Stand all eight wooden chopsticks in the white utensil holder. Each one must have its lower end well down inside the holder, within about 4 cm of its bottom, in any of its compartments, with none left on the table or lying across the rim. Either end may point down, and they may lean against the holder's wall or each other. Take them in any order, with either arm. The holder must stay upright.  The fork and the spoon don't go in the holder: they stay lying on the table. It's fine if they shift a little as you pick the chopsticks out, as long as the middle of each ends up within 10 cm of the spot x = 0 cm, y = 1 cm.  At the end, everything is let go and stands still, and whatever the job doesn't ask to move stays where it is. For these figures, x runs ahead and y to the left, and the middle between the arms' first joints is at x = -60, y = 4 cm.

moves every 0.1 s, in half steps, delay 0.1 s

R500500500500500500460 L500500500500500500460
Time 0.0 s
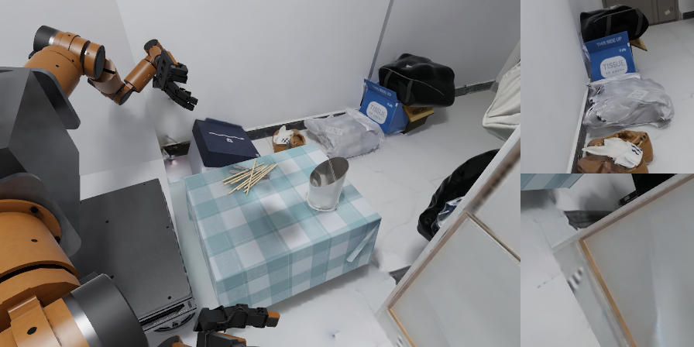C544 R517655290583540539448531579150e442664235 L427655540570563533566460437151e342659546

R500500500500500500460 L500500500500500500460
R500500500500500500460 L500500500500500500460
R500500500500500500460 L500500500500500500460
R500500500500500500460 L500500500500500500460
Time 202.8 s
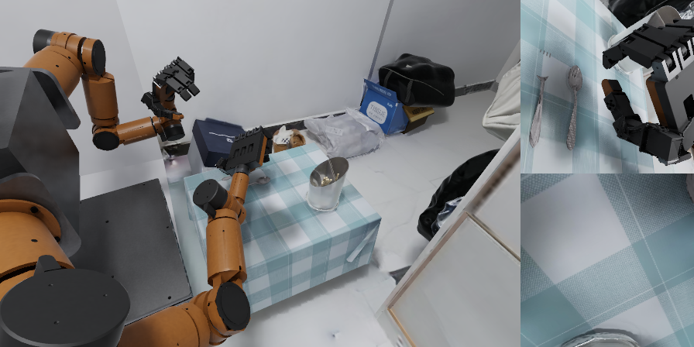C544 R500676442534591524435541436026e485650303 L443621451560550438565424501084e348672480

R491536487500512518500e488508499
R495522493499506510500e494504499
R498508498e498502500
hold
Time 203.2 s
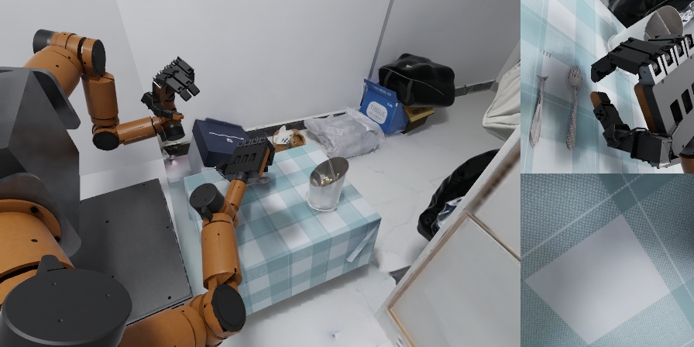C544 R499682440527594522428534440026e483652303 L443621451560550438565424501084e348672480

hold
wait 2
R500512500
R500524500
R498528500
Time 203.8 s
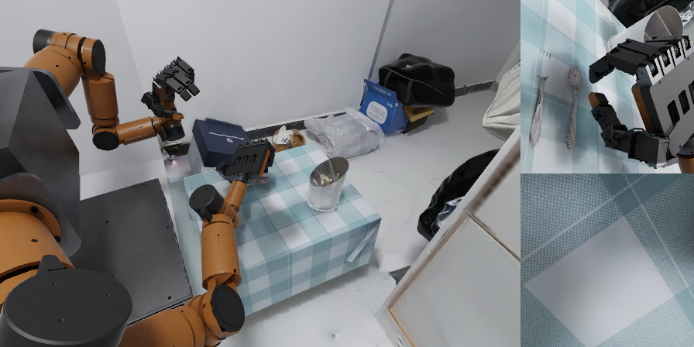C544 R499685440526594522428534440026e482652303 L443621451560550438565424501084e348672480

R498528500
R500528500
R500528500e499494508
R500526500e501492508
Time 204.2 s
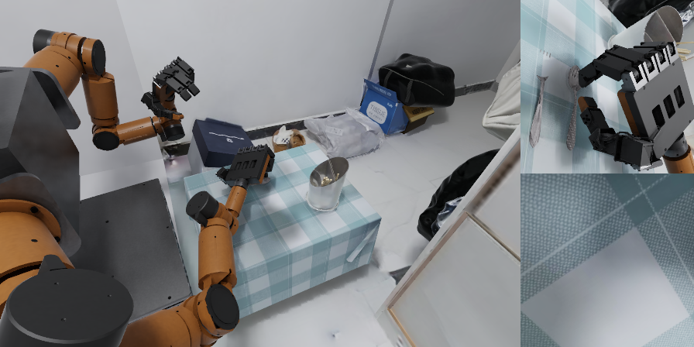C544 R499690440526594522428534440026e480653304 L443621451560550438565424501084e348672480

R502520498
R500518500
R502510498
R507504495
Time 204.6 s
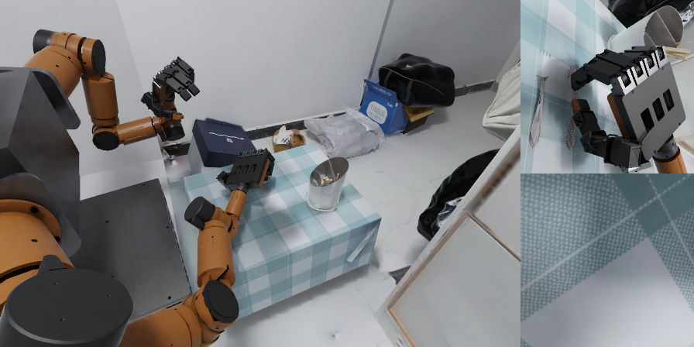C544 R499693440527594522428534440025e480652305 L443621451560550438565424501084e348672480

R515502492
R523500489
R524500487e523490490
R524500487e525490491
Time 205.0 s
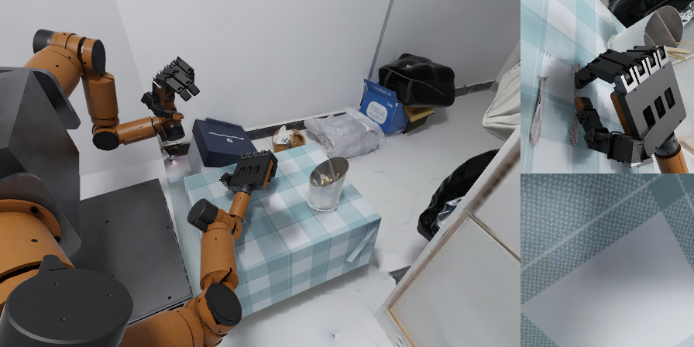C544 R503693438526594522428534440025e482652303 L443621451560550438565424501084e348672480

R526502485
R526502487
R515502492
R513500493
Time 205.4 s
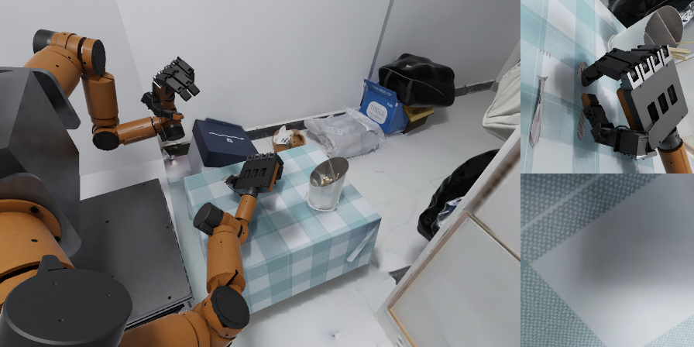C544 R508693436526594522428534440025e486651301 L443621451560550438565424501084e348672480

R515500492
R517500490
R515500492
R511502493
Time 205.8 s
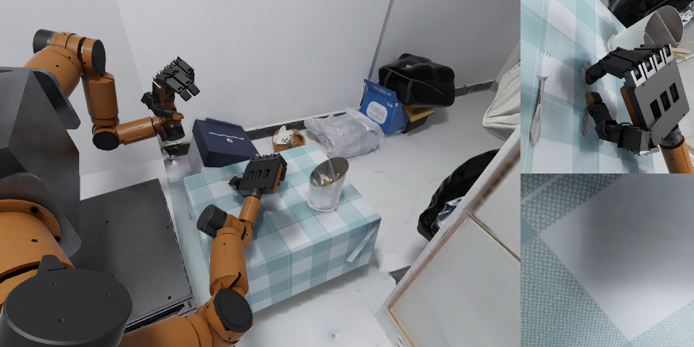C544 R511693434526594522428534440025e487650300 L443621451560550438565424501084e348672480

R509502495
R509500495
R504492496
R500482500
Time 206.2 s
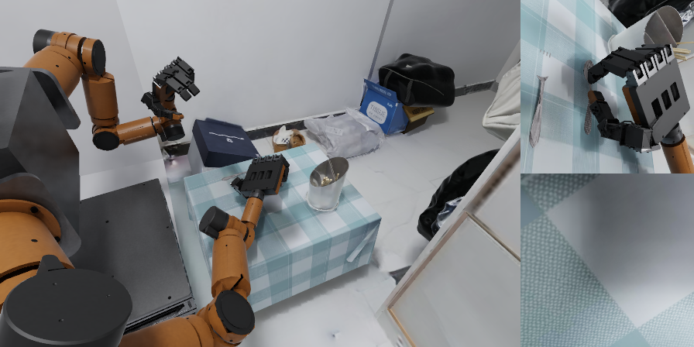C544 R512693433527594522428534440025e488650299 L443621451560550438565424501084e348672480

R496478504
R491474505
R491476505
R496488504
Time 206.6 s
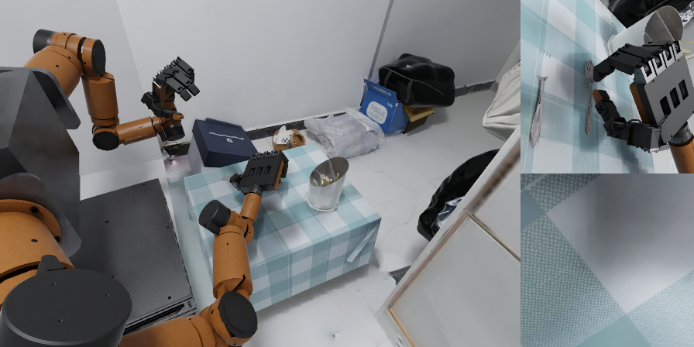C544 R511688434527594522428534440026e489650298 L443621451560550438565424501084e348672480

hold
hold
hold
R489500505
R479500512
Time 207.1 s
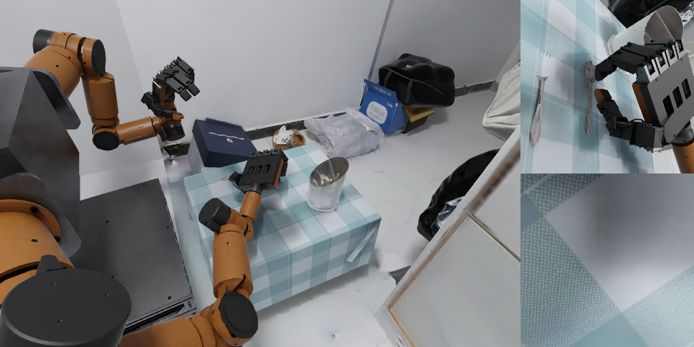C544 R510688434527594522428534440026e489650299 L443621451560550438565424501084e348672480

R474500513
R474500513
R474500513
R476500513
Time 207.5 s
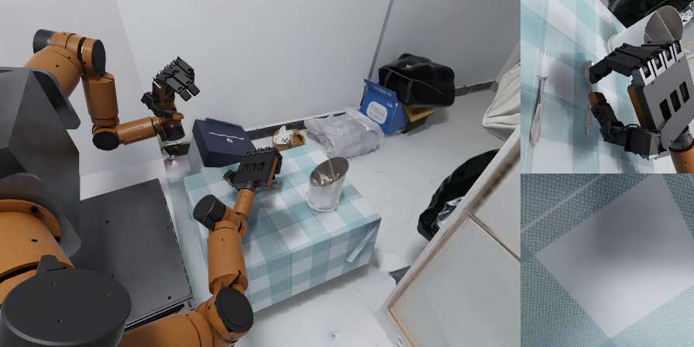C544 R504688437527594522428534440026e487650301 L443621451560550438565424501084e348672480

R483500510
R483500508
R479500512
R474500513
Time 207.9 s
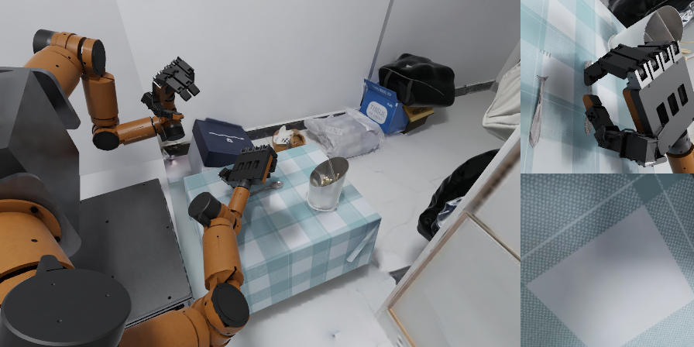C544 R500688439527594522428534440026e484650303 L443621451560550438565424501084e348672480

R472500513
R474500513
R474500513
R483500508e500490514
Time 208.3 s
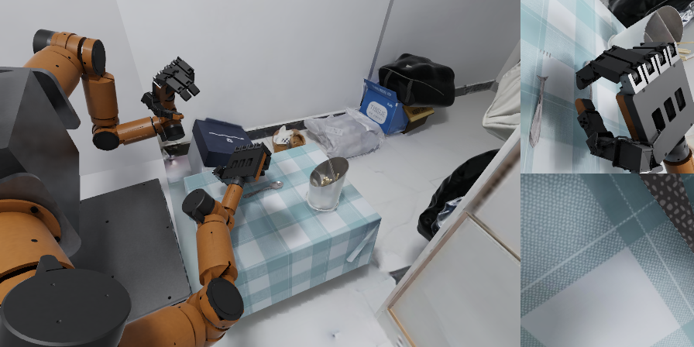C544 R495688442527594522428534440026e482650306 L443621451560550438565424501084e348672480

R483500508e500488514
R479500512
R474500513
R474500513
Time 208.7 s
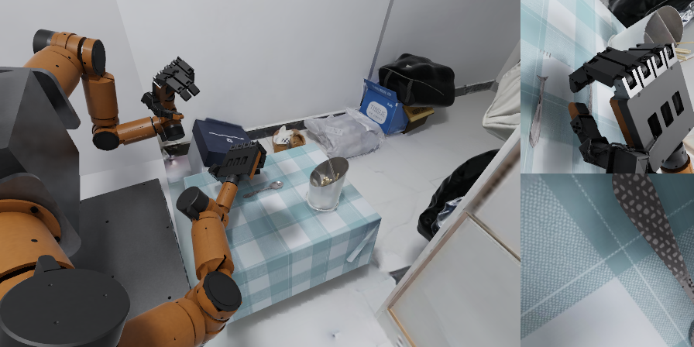C544 R491688444527594522428534440026e480649309 L443621451560550438565424501084e348672480

R476500513
R479500512
R481500510
R483500508e496490516
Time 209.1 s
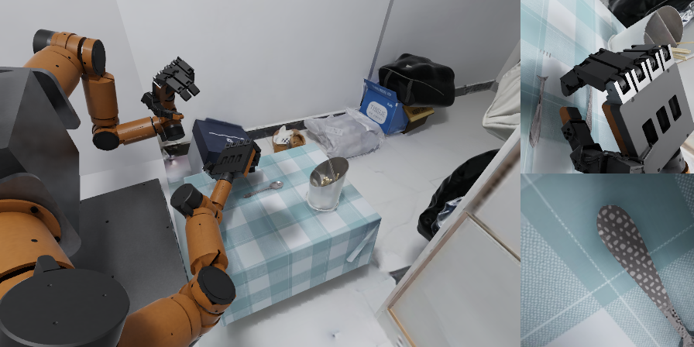C544 R486688447526594522428534440026e477648312 L443621451560550438565424501084e348672480

R485500508e498488514
R487500507
R487500507
R489500507
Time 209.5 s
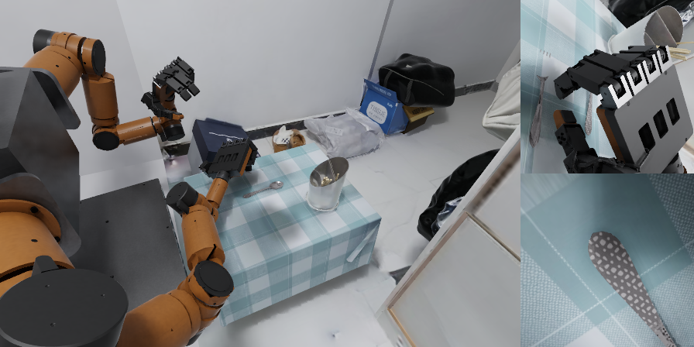C544 R483688449527594522428534440026e476647315 L443621451560550438565424501084e348672480

R489500505
R489500505
R491500505
R494500503e503490510
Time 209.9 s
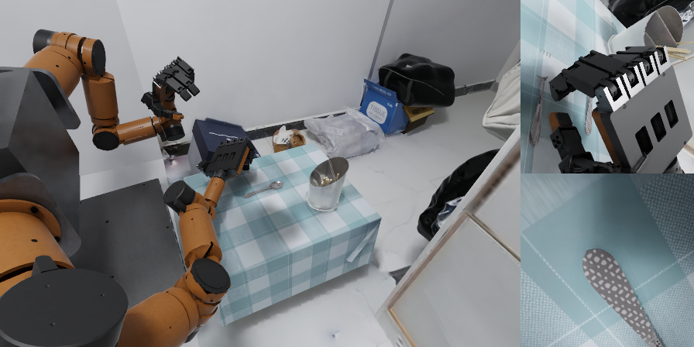C544 R481688450527594522428534440026e475647316 L443621451560550438565424501084e348672480

R494500503e503488510
R496498504
R494500503
R494500501
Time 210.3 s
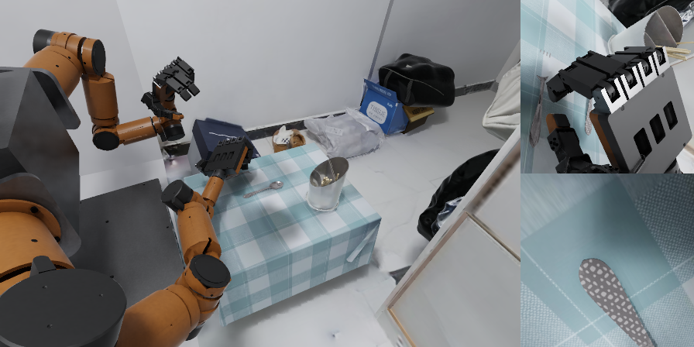C544 R480688450526594522428534440026e475646317 L443621451560550438565424501084e348672480

R496500502
R496500502
R496500504
R496500504
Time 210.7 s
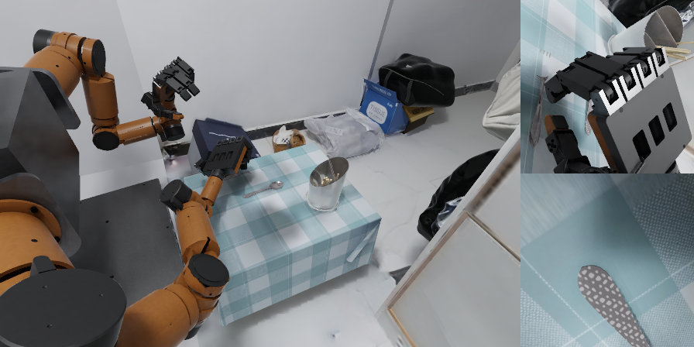C544 R479688451526594522428534440026e474645318 L443621451560550438565424501084e348672480

R496500502
R496500502
R496500502
R496500502e501490508
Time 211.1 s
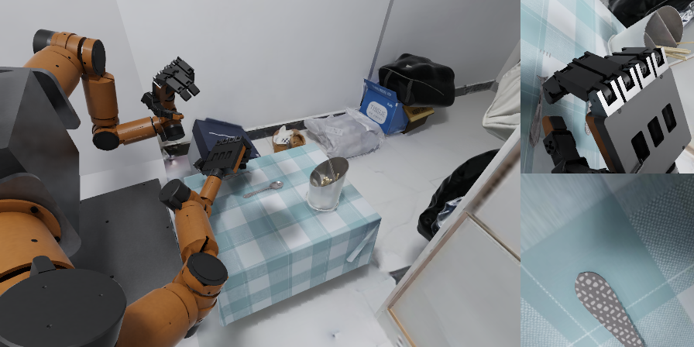C544 R478688451526594522428534440026e473645318 L443621451560550438565424501084e348672480

R496500502e501490508
R498500502
hold
hold
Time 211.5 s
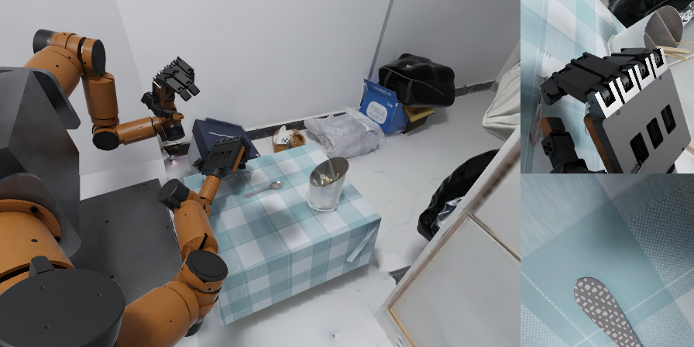C544 R478688451526594522428534440026e473644319 L443621451560550438565424501084e348672480

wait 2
R500512502
R500524502
R498528500
R498518498
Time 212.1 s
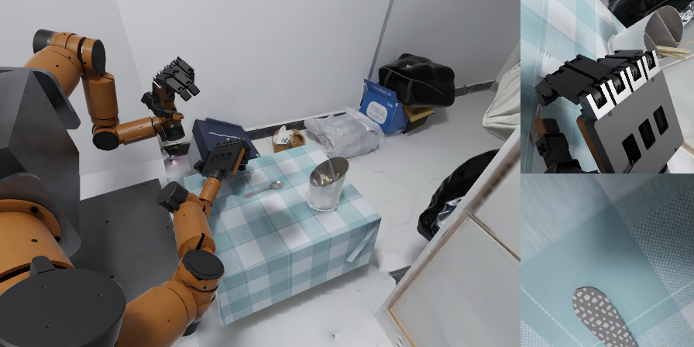C544 R478692451526594522428534440026e470645320 L443621451560550438565424501084e348672480

R500514498
R500516500
R504510498
R506502497
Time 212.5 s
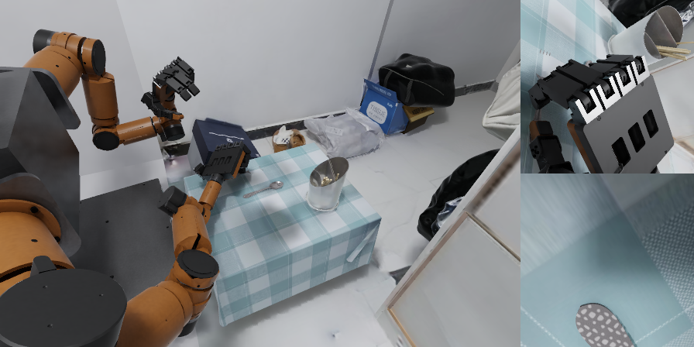C544 R478694451527594522428534440025e469646320 L443621451560550438565424501084e348672480

R517500492
R523500489
R526500487
R526502487e525494493
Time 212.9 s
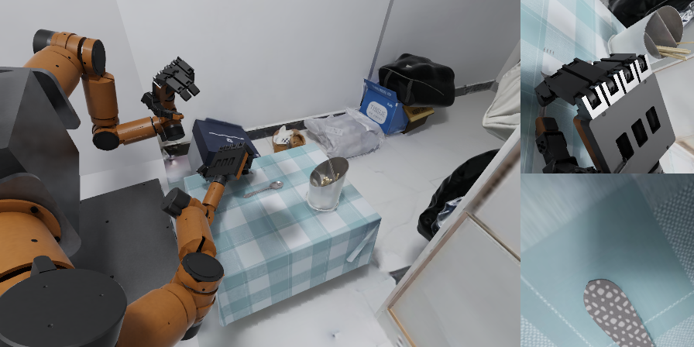C544 R482694449526594522428534440025e472646318 L443621451560550438565424501084e348672480

R526502487e525492493
R525500489
R523500489
R525500489
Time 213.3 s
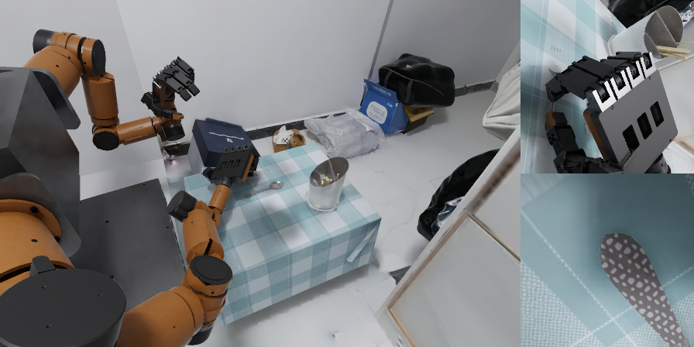C544 R487694447526594522428534440025e477645316 L443621451560550438565424501084e348672480

R525500489
R523500489
R521500490
R517502490
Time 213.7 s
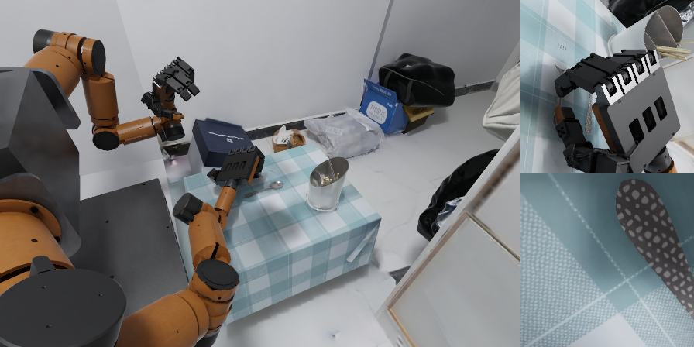C544 R492694444526594522428534440025e481645314 L443621451560550438565424501084e348672480

R515502492
R511500495
R511500495
R513500493
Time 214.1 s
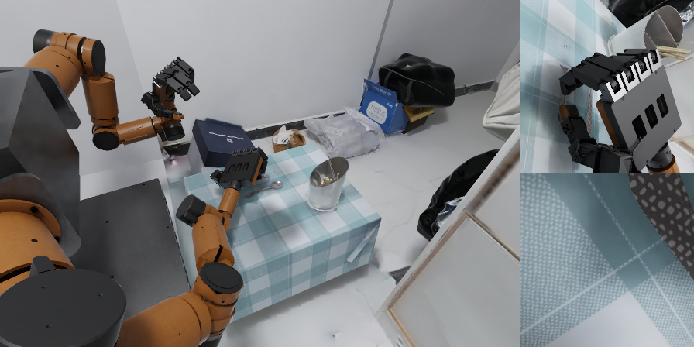C544 R494694443526594522428534440025e483645312 L443621451560550438565424501084e348672480

R513500493
R511500495
R509502495
R509502495
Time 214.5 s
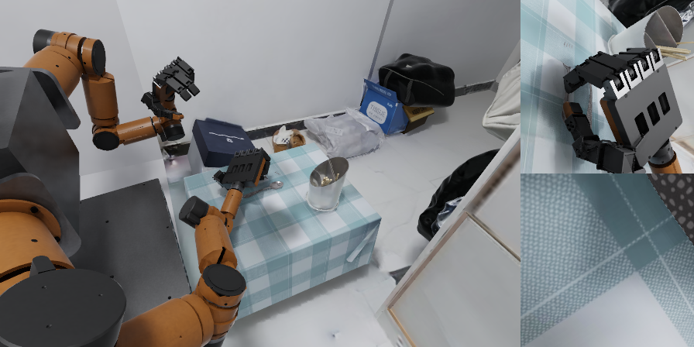C544 R496694442526594522428534440025e484645311 L443621451560550438565424501084e348672480

R508500497
R506500497
R506500497
R506500497
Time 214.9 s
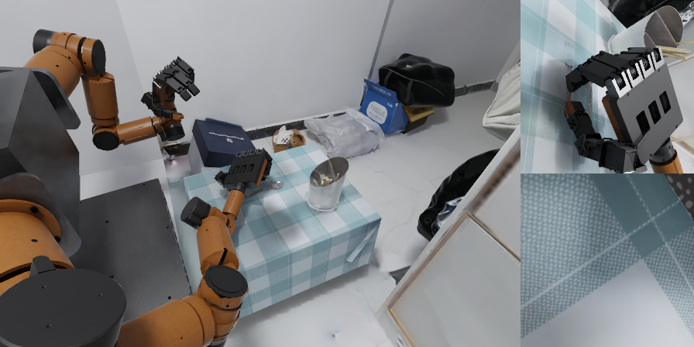C544 R497694441526594522428534440025e485645310 L443621451560550438565424501084e348672480

R506500497
R504500498
R502492500e501506492
R500484500e505504491
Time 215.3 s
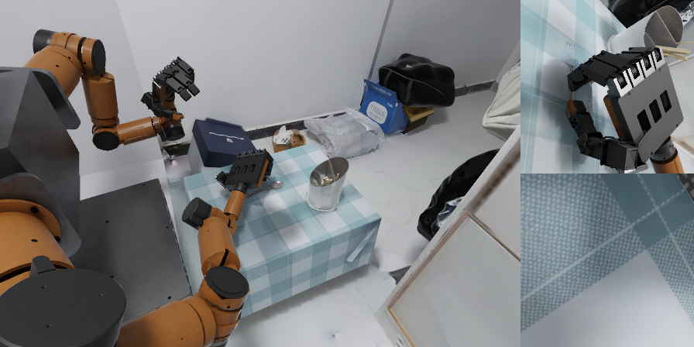C544 R498693441527594522428535440026e485645310 L443621451560550438565424501084e348672480

R500488500
hold
hold
hold
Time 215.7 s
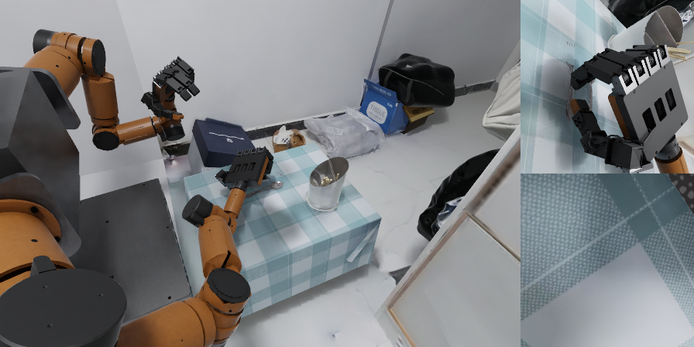C544 R498691441527594522428534440026e487645308 L443621451560550438565424501084e348672480

hold
R501490494
R499478490
R499474490
R499474492
R499474492
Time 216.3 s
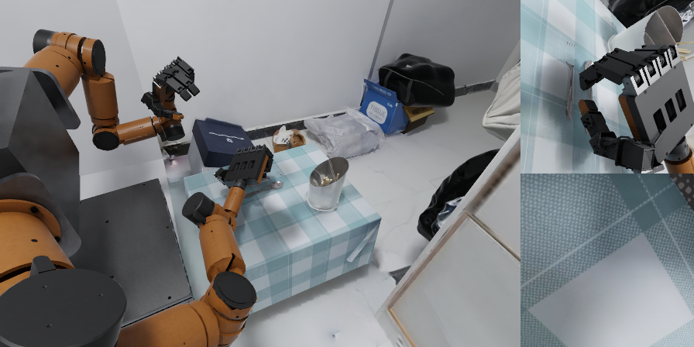C544 R498687439527594522428534440025e490644306 L443621451560550438565424501084e348672480

R501478492
R499482488e506508481
R496484479e507512475
R496486477
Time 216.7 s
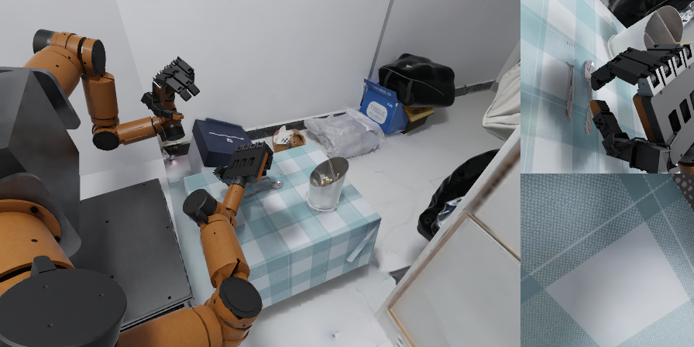C544 R497683436527594522428535440025e492644302 L443621451560550438565424501084e348672480

R498484478
R496484477
R496484477
R496484477
